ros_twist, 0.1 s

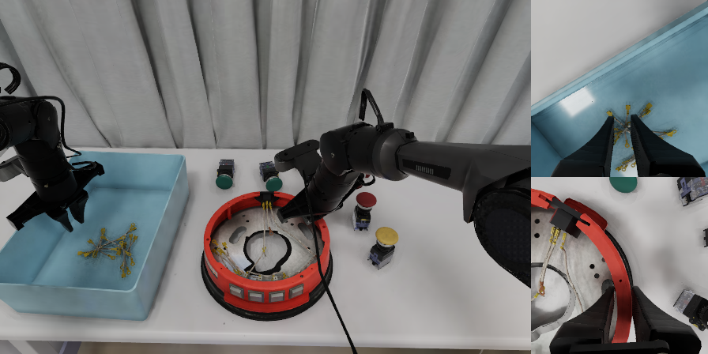R 452 -101 62, 32 12 -94, 47 -88 5, 18. L 433 329 70, 4 8 -100, 84 -54 -1, 16. Camera -2 -16 552, 75 0 -66, -1 -100 -1

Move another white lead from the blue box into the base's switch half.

right_twist: {linear: {x: 0.000, y: 0.000, z: 0.000}, angular: {x: 0.00, y: 0.00, z: 0.00}}
right_gripper: {position: 0.013}
left_twist: {linear: {x: -0.008, y: -0.017, z: -0.097}, angular: {x: -0.03, y: -0.02, z: -0.09}}
left_gripper: {position: 0.017}
